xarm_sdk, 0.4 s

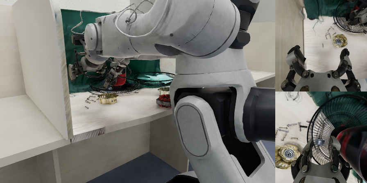R 500 82 52, 52 23 -82, 57 -81 14, 51. L 318 281 157, 81 -10 -58, -12 -99 -1, 119. Camera -380 590 298, 74 -61 -27, -63 -77 1
right.set_servo_cartesian([500.1, 82.4, 51.8, 170.5, -33.6, 40.1])
right.set_gripper_position(361)
left.set_servo_cartesian([318.2, 281.2, 157.1, -179.4, -54.8, -7.6])
left.set_gripper_position(843)

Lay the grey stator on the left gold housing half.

right.set_servo_cartesian([498.8, 81.7, 71.6, 170.5, -33.7, 40.0])
right.set_gripper_position(367)
left.set_servo_cartesian([305.8, 255.8, 149.9, -178.6, -53.9, -13.2])
left.set_gripper_position(850)
